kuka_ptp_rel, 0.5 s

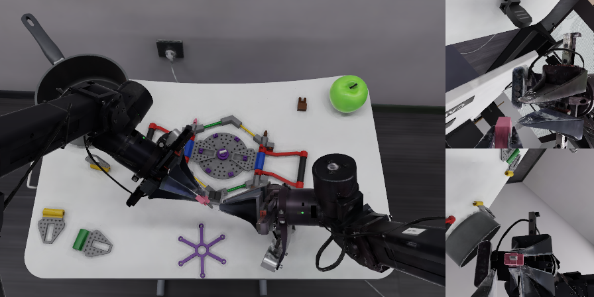R joints 28 89 24 36 -51 -154, 234 -34 159, 13 94 -31, -58 32 74, 18. L joints -25 114 76 -56 62 -39, 253 20 159, -43 -80 -43, 51 -60 62, 9. Camera 19 -13 841, 42 -2 -91, 0 -100 2

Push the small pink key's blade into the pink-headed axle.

R: PTP_REL {A1 -4.59, A2 -5.66, A3 -0.05, A4 -9.35, A5 -2.63, A6 -2.85}
R: GRIP(17.7)
L: PTP_REL {A1 -0.79, A2 1.38, A3 4.88, A4 -1.00, A5 -7.25, A6 1.79}
L: GRIP(0.0)
